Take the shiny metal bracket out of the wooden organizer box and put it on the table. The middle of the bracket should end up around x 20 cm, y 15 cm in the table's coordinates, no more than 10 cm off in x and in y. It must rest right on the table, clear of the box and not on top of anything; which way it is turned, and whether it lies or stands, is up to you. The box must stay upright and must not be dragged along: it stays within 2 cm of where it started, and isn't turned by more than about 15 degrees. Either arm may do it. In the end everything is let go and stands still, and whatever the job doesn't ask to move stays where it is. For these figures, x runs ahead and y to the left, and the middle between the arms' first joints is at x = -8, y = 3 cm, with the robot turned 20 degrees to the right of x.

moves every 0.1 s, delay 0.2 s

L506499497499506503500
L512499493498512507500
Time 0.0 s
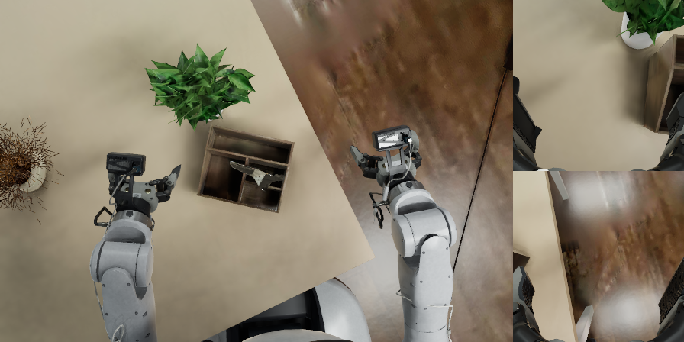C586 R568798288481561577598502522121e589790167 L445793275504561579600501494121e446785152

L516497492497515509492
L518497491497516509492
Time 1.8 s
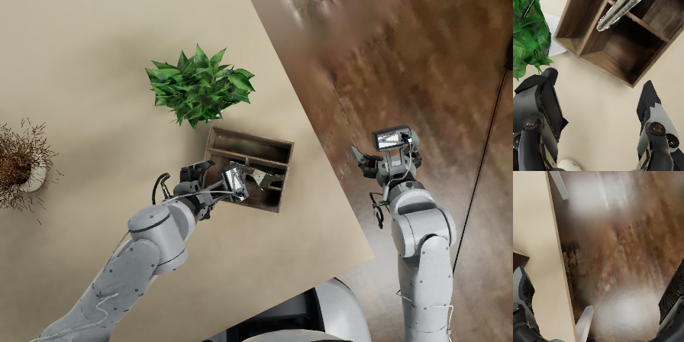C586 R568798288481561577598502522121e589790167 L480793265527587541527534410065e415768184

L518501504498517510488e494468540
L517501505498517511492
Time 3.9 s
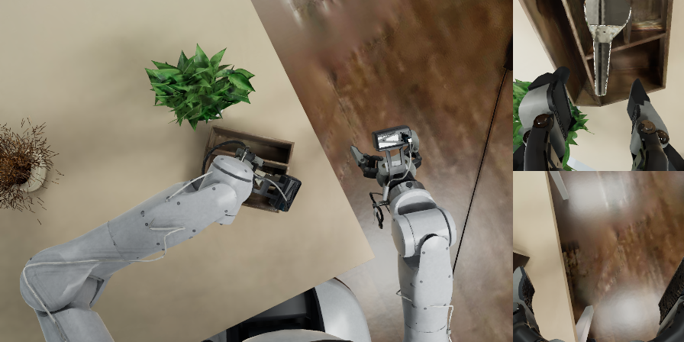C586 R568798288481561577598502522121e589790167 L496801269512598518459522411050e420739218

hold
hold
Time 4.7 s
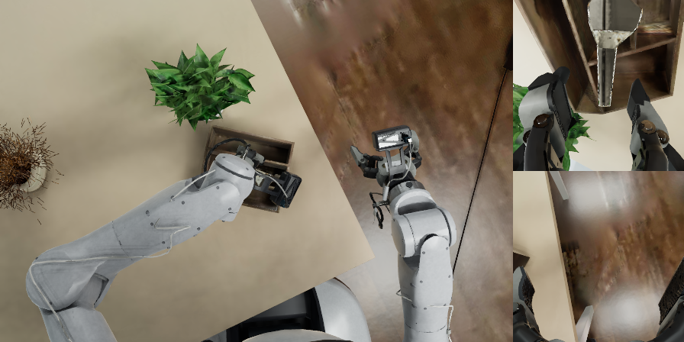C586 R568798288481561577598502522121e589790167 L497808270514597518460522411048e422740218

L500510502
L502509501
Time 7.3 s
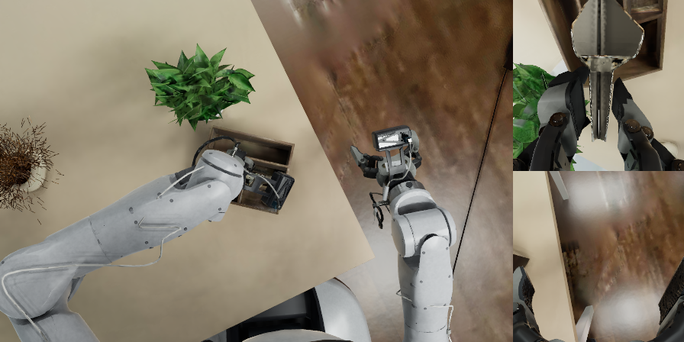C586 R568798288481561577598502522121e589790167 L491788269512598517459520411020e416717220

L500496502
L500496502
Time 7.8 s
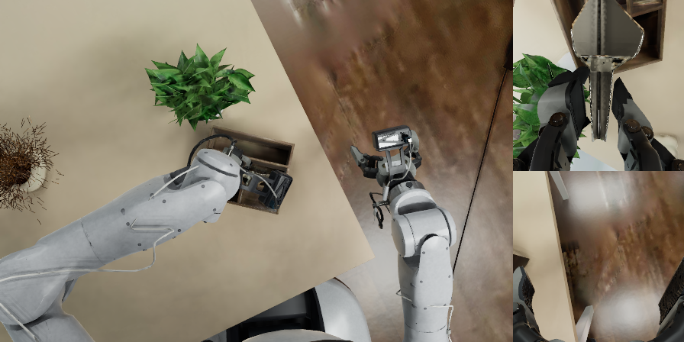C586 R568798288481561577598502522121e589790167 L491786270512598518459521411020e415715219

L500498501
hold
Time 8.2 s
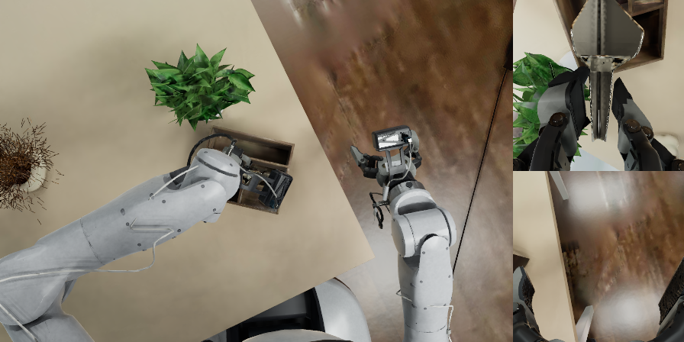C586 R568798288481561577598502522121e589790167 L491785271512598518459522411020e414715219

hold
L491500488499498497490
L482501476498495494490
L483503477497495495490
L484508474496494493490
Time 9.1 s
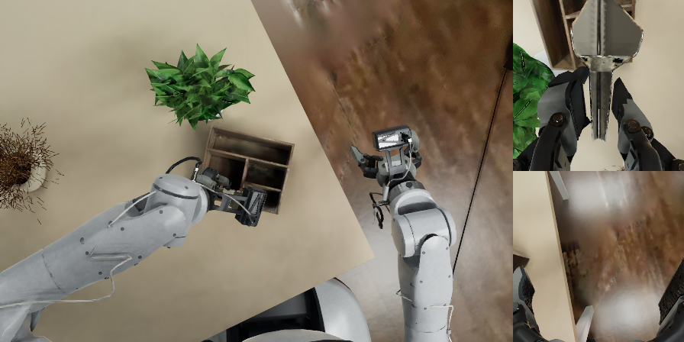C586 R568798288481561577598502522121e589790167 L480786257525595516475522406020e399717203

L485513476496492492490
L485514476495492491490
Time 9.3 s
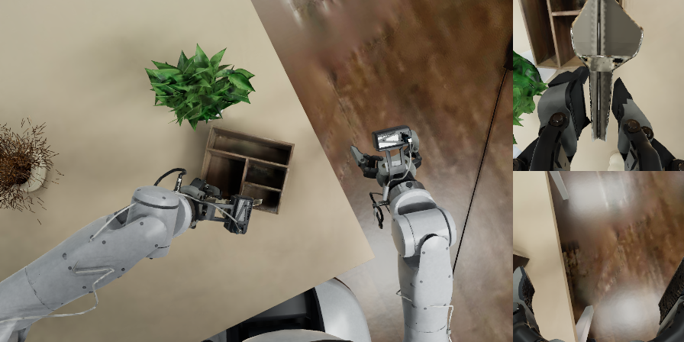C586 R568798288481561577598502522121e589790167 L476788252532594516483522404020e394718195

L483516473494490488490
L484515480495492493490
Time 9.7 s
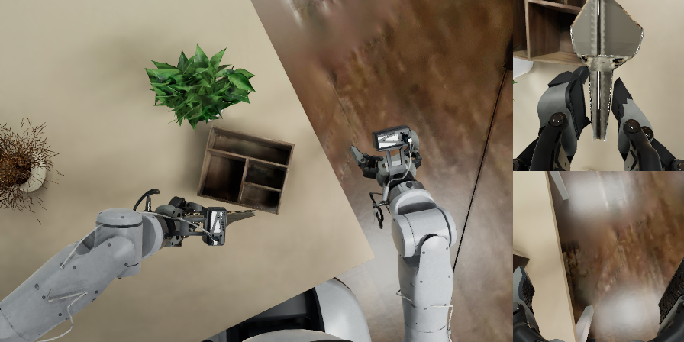C586 R568798288481561577598502522121e589790167 L469792244541590515497518402020e388719180

L487517478495492492490
L487518479494492493490
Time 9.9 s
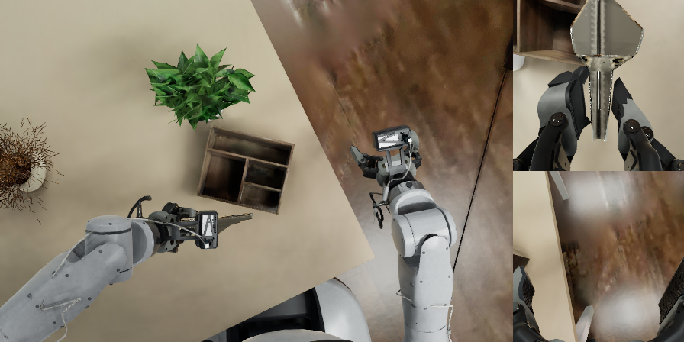C586 R568798288481561577598502522121e589790167 L467794240548586516505516401020e386718174

L487520476494490488490
L486519479495492492490
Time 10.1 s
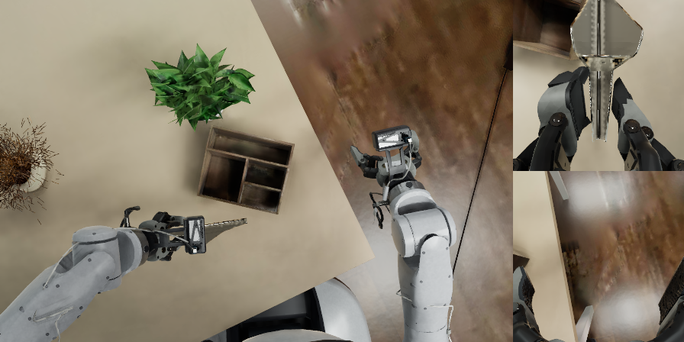C586 R568798288481561577598502522121e589790167 L465796237552584517511513401020e385717167

L486520480495492493490
L487522478495490489490
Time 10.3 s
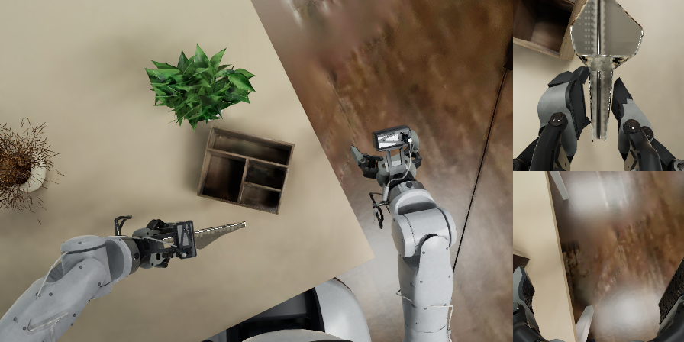C586 R568798288481561577598502522121e589790167 L462800233556581517518509402020e385716163

L486523479494492493490
L487524480494493493490
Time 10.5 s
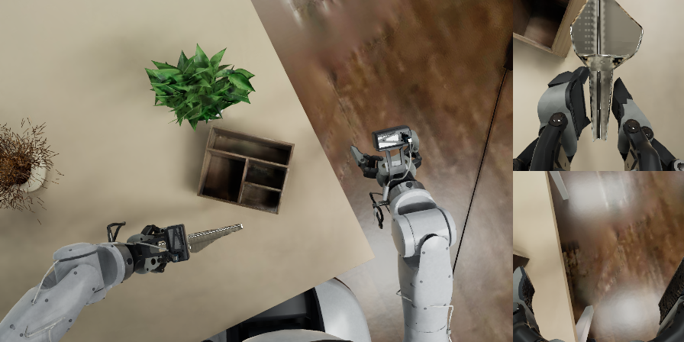C586 R568798288481561577598502522121e589790167 L460803230561576520525505403020e385715159

L488526479495491490490
L485528477494492493490
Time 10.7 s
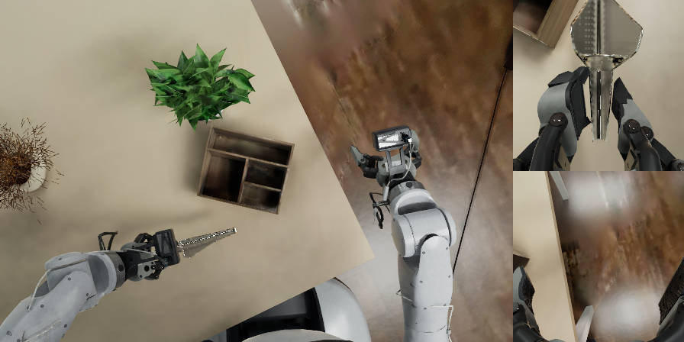C586 R568798288481561577598502522121e589790167 L458806228563575520528502404020e385715157

L487529478494493493490
L489532481495493492490
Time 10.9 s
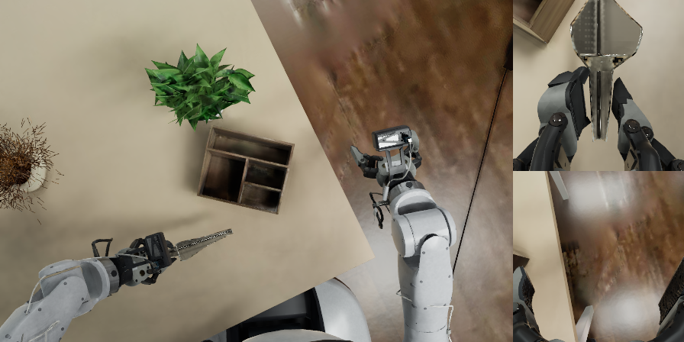C586 R568798288481561577598502522121e589790167 L455811223567571523535497406020e385715156

L488537478495493493490
L493524483496496496490
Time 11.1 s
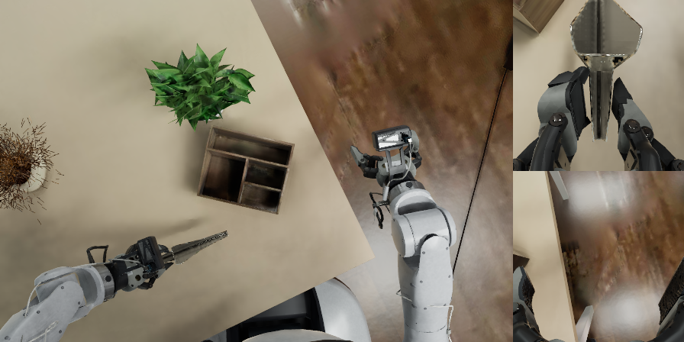C586 R568798288481561577598502522121e589790167 L452817221570567525540493409020e385716157

L495524484497499498490
L497526488
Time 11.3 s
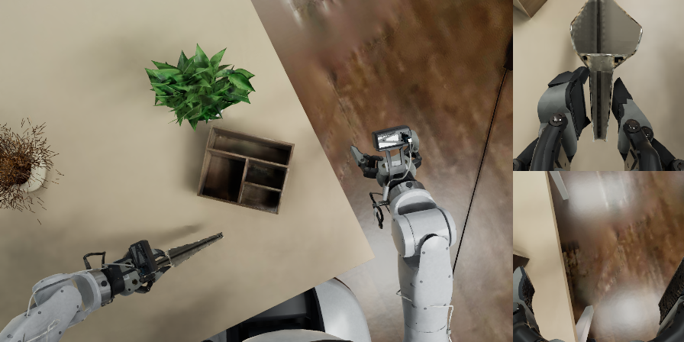C586 R568798288481561577598502522121e589790167 L450822218571565526543489410020e385717158

L495529486497499499490
L497523488
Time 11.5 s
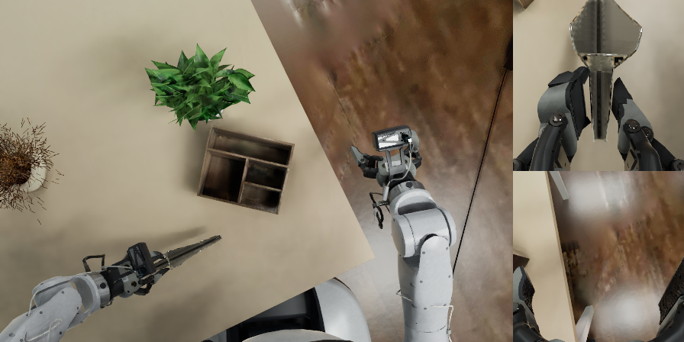C586 R568798288481561577598502522121e589790167 L449827217572564527543489410020e385719160

L499517490
L500514492
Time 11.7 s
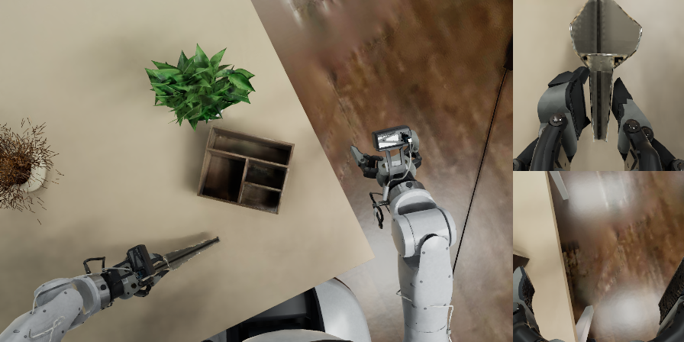C586 R568798288481561577598502522121e589790167 L448831216572564527544488411020e385722162

L501513493
L501512493
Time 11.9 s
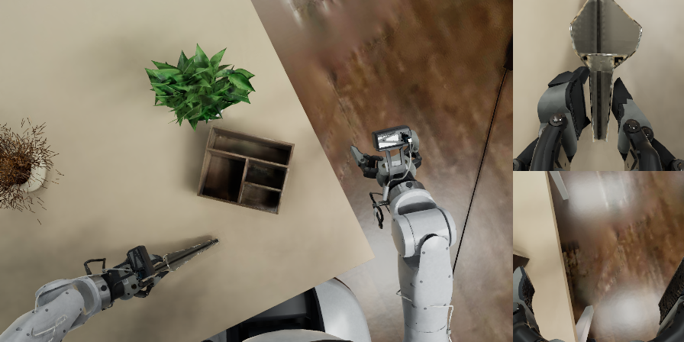C586 R568798288481561577598502522121e589790167 L448833216572564527544488411020e386723164

L501511493
L500510493
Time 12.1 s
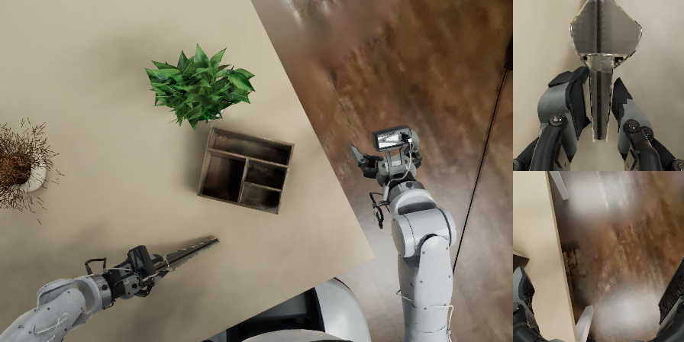C586 R568798288481561577598502522121e589790167 L448835216572564527544488411020e386724165

L501510493
L501510493
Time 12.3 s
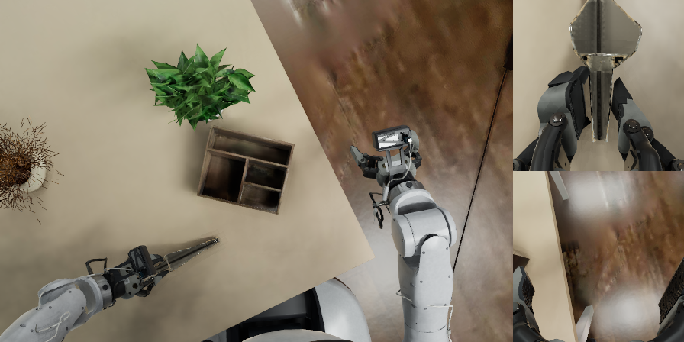C586 R568798288481561577598502522121e589790167 L448837216572564527544488411020e386725166

L501509493
L500507493
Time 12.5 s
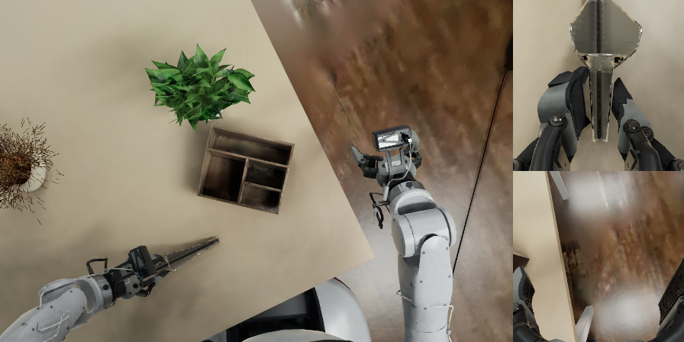C586 R568798288481561577598502522121e589790167 L448838216572564527544488411020e386726166

L500505493
L500504493
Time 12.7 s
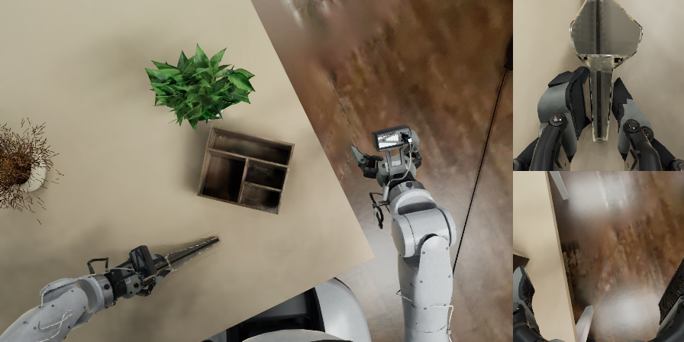C586 R568798288481561577598502522121e589790167 L448838215572564527544488411020e386727167

L500503493
L500502495
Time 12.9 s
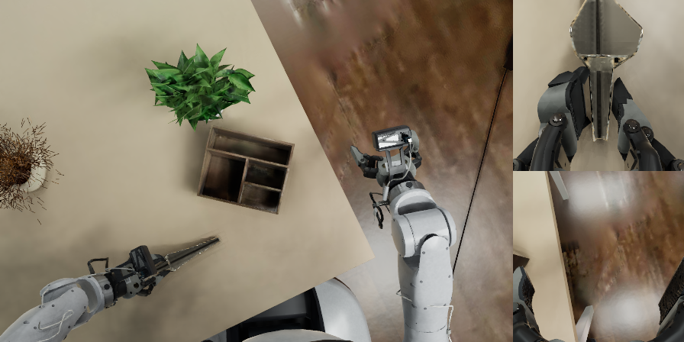C586 R568798288481561577598502522121e589790167 L448839215572564527544488411020e386727167

L500501497
L500501498
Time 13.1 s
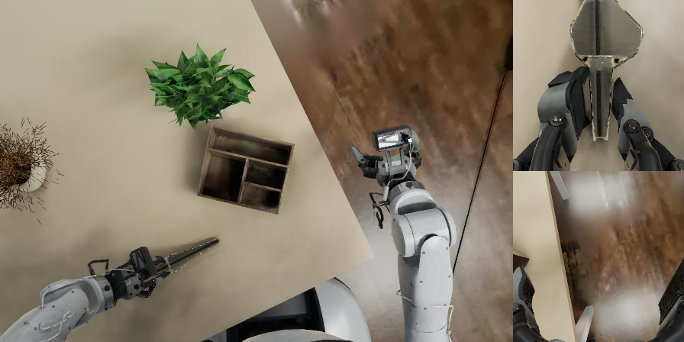C586 R568798288481561577598502522121e589790167 L448839214572564527544487411020e386727167

hold
L500500499500500500515
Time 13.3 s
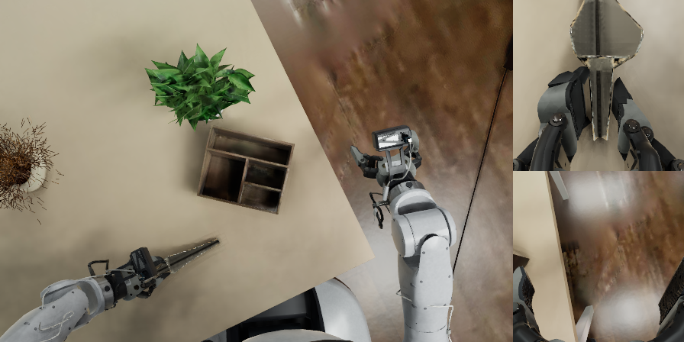C586 R568798288481561577598502522121e589790167 L448839214572564526544487411020e386727167

L500500500500500500515
L500500500500500500512
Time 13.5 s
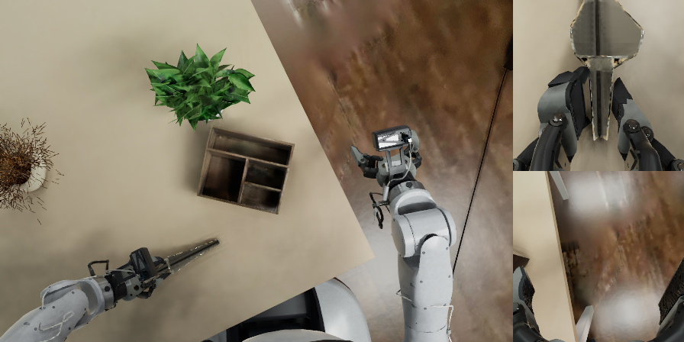C586 R568798288481561577598502522121e589790167 L448839214572564526544487411021e386727167

hold
hold
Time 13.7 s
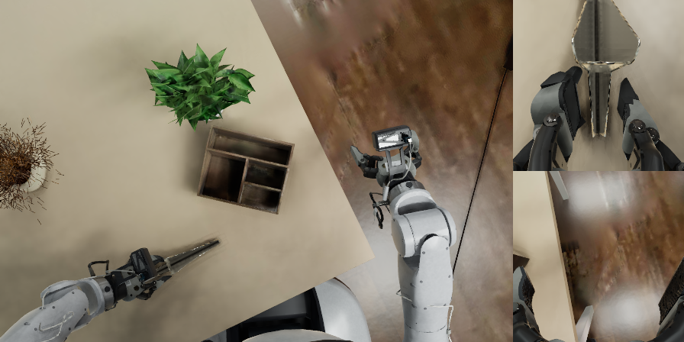C586 R568798288481561577598502522121e589790167 L448839214572564526544487411033e386727167

hold
hold
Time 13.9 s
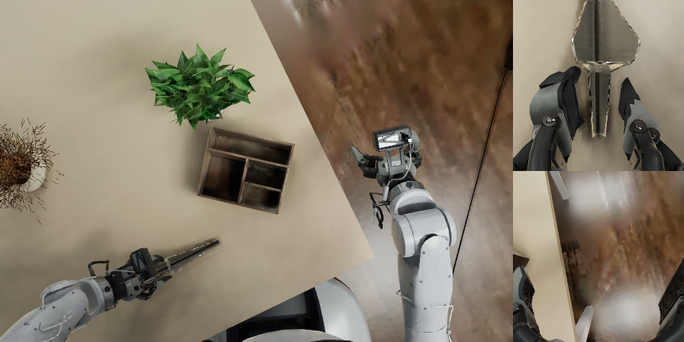C586 R568798288481561577598502522121e589790167 L448839214572564526544487411033e386727167

L500499501500500500517
L500497501500500500517
L496488499500500500513
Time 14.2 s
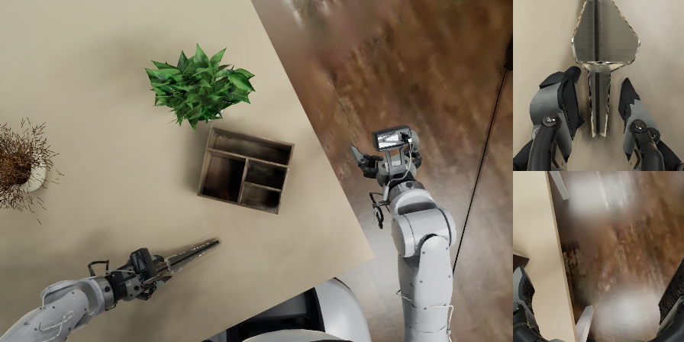C586 R568798288481561577598502522121e589790167 L448839214572564526544487411040e386727167

L493479499500500500505
L488469501501500500508
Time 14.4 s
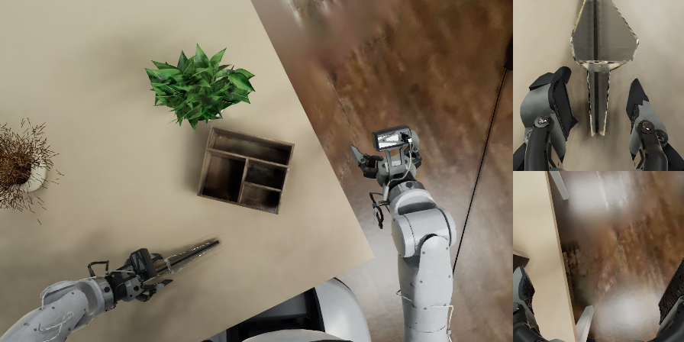C586 R568798288481561577598502522121e589790167 L448838212572564525543486411051e386725165

L487461502502500500507
L484458501502499500510
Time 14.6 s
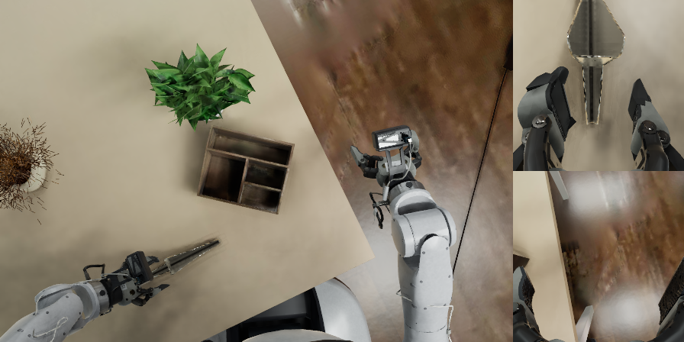C586 R568798288481561577598502522121e589790167 L446832211573564525543485411055e385721161

L483458501502499500507
L484462501502500501509
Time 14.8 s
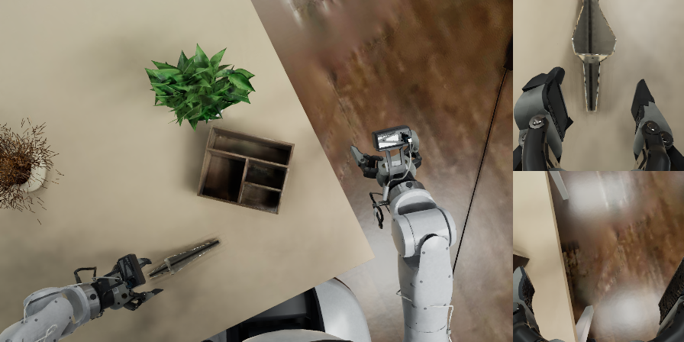C586 R568798288481561577598502522121e589790167 L443824210573564525544485411061e385715155

L486466501502500501506
L492480503
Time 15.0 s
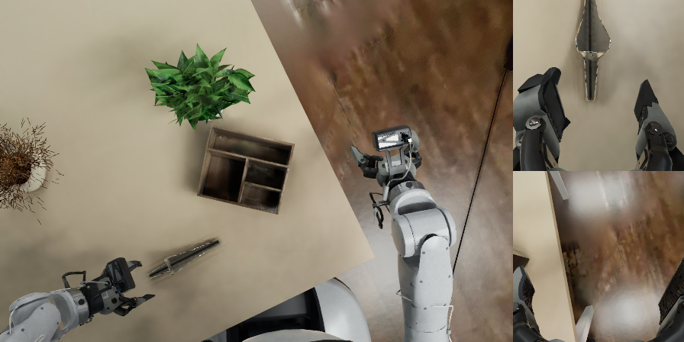C586 R568798288481561577598502522121e589790167 L439817209573564525544485411066e386711149

L497492505
L501497504
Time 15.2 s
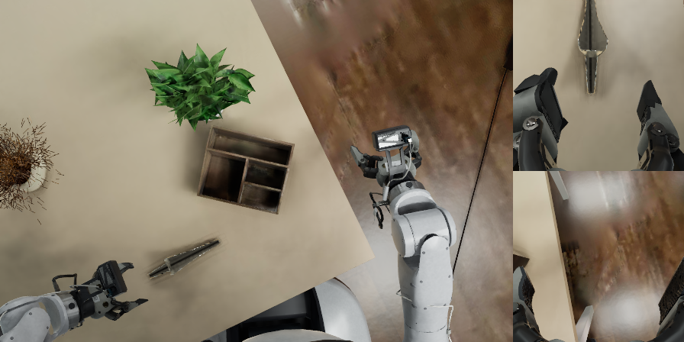C586 R568798288481561577598502522121e589790167 L437812209572564526544486411069e387708146

L501498503
L500498503
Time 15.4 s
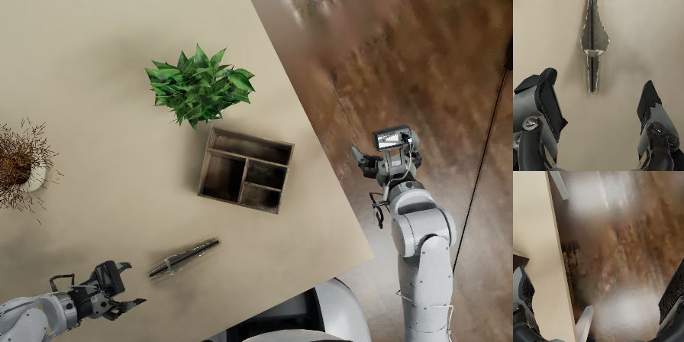C586 R568798288481561577598502522121e589790167 L437812209572564526544486411069e387708146

L500498503
L500499502
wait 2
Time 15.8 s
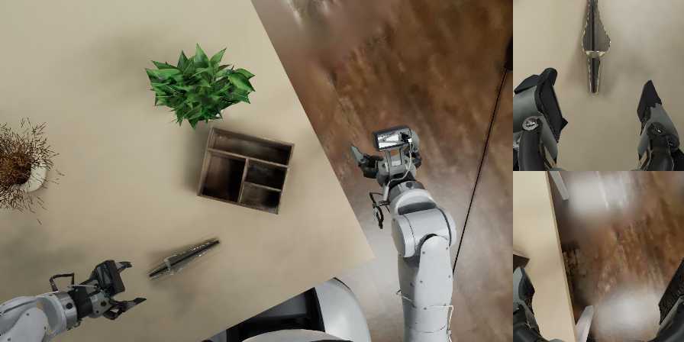C586 R568798288481561577598502522121e589790167 L437812209572564526544487411069e387708146

hold
hold
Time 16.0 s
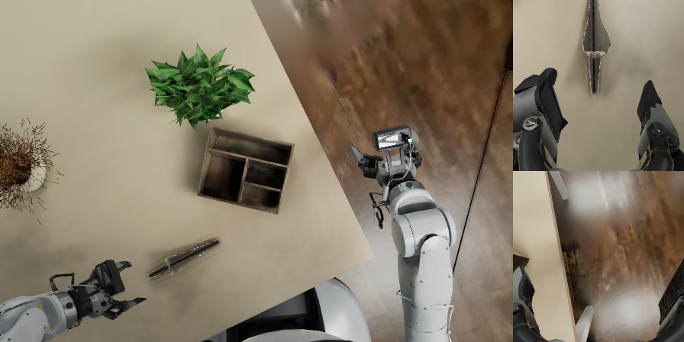C586 R568798288481561577598502522121e589790167 L437812210572564526544487411069e387708146

hold
hold
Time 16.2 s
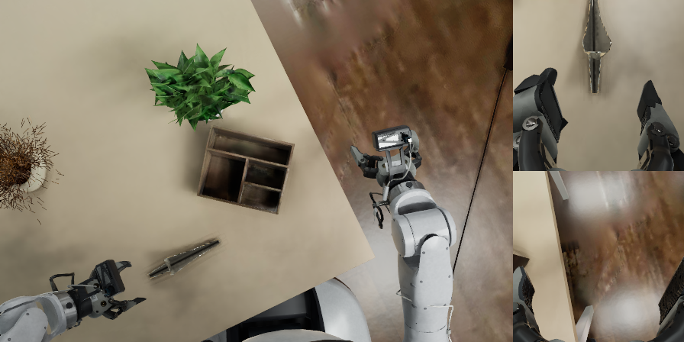C586 R568798288481561577598502522121e589790167 L437812210572564526544487411069e387708146

hold
hold
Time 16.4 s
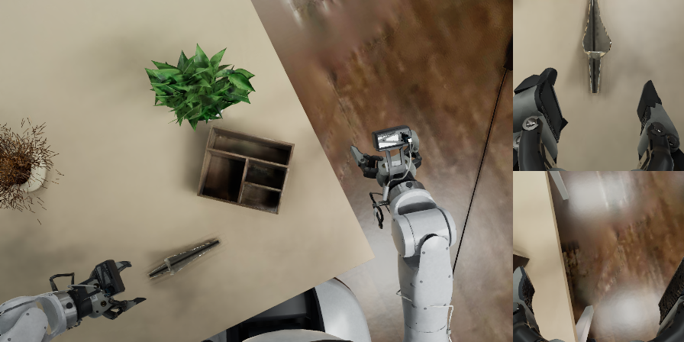C586 R568798288481561577598502522121e589790167 L437812210572564526544487411069e387708146

hold
hold
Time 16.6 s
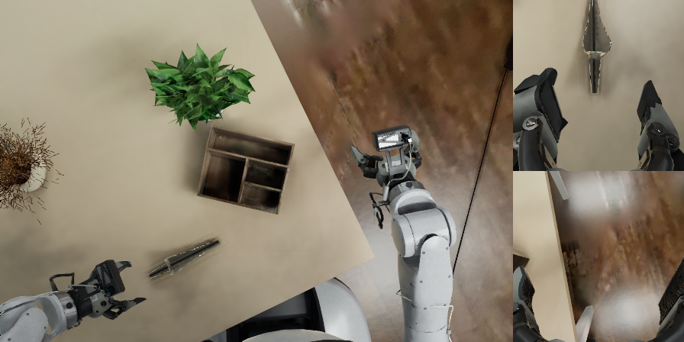C586 R568798288481561577598502522121e589790167 L437812210572564526544487411069e387708146

hold
hold
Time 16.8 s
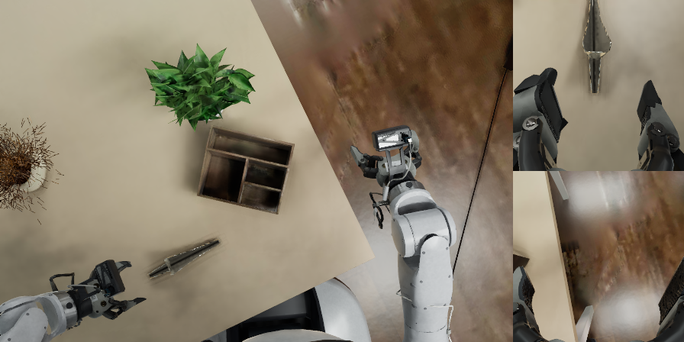C586 R568798288481561577598502522121e589790167 L437812210572564526544487411069e387708146

hold
hold
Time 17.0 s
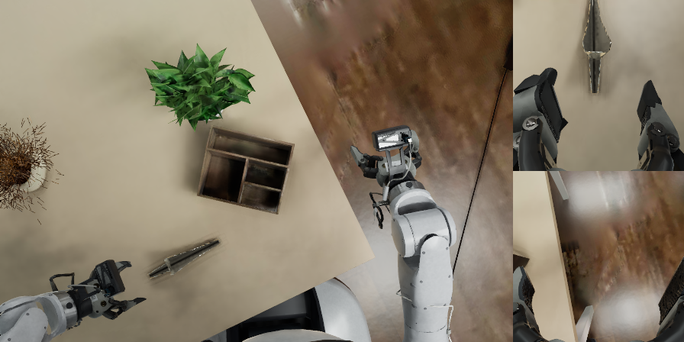C586 R568798288481561577598502522121e589790167 L437812210572564526544487411069e387708146

done
